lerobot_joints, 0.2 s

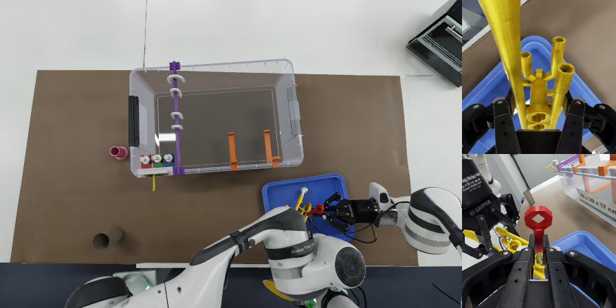R joints 16 -3 -38 -148 63 87 -122, 365 -287 160, -6 98 -20, 90 -3 -44, 12. L joints -37 35 -43 -83 19 105 137, 272 -205 124, -10 6 -99, 57 82 -1, 57. Camera 460 4 891, 13 -1 -99, 1 -100 1
{"right_j1.pos": 15.8, "right_j2.pos": -2.8, "right_j3.pos": -38.2, "right_j4.pos": -147.6, "right_j5.pos": 63.3, "right_j6.pos": 87.4, "right_j7.pos": -122.0, "right_grip.pos": 14, "left_j1.pos": -37.0, "left_j2.pos": 34.5, "left_j3.pos": -42.5, "left_j4.pos": -83.5, "left_j5.pos": 19.3, "left_j6.pos": 104.7, "left_j7.pos": 137.3, "left_grip.pos": 64}

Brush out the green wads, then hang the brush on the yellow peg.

{"right_j1.pos": 16.2, "right_j2.pos": 1.2, "right_j3.pos": -37.8, "right_j4.pos": -147.4, "right_j5.pos": 64.8, "right_j6.pos": 86.6, "right_j7.pos": -125.6, "right_grip.pos": 0, "left_j1.pos": -37.0, "left_j2.pos": 34.5, "left_j3.pos": -42.5, "left_j4.pos": -83.5, "left_j5.pos": 19.3, "left_j6.pos": 104.7, "left_j7.pos": 137.3, "left_grip.pos": 18}
